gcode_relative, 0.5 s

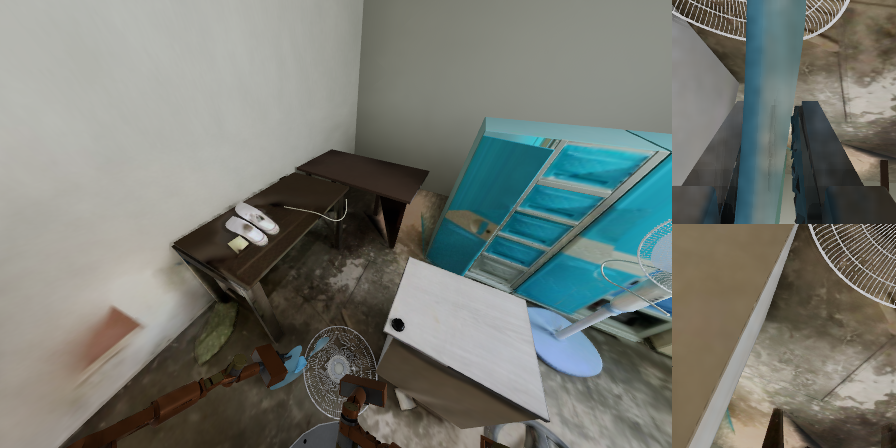R 378 -134 479, 38 -34 -86, 23 94 -26, 66. L 481 227 404, 42 -55 -72, 71 69 -11, 7. Base. Camera 207 -1 1459, 76 0 -65, 0 -100 0

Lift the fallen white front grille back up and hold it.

T1 G91 G1 X0.0 Y0.0 Z0.0 A0.0 B0.0 C0.0 S65.9
T2 G91 G1 X-2.6 Y5.8 Z38.8 A-3.1 B-1.5 C-2.4 S0.0
